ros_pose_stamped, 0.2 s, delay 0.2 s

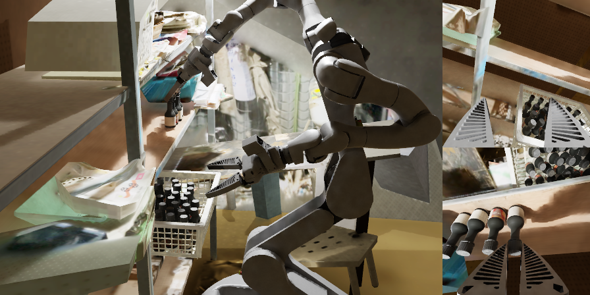R 590 -250 130, 63 -10 -77, 16 99 0, 26. L 349 252 2, 92 -2 -39, 11 -94 31, 119. Camera 113 1715 652, 13 -93 -34, -99 -14 0
right_pose: {position: {x: 0.5898, y: -0.2503, z: 0.1295}, orientation: {x: 0.073, y: 0.937, z: -0.028, w: 0.340}}
right_gripper: {position: 0.0259}
left_pose: {position: {x: 0.3489, y: 0.2516, z: 0.0021}, orientation: {x: 0.824, y: 0.133, z: 0.541, w: 0.100}}
left_gripper: {position: 0.1192}

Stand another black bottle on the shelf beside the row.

right_pose: {position: {x: 0.5907, y: -0.2510, z: 0.1235}, orientation: {x: 0.073, y: 0.937, z: -0.029, w: 0.341}}
right_gripper: {position: 0.0143}
left_gripper: {position: 0.1191}
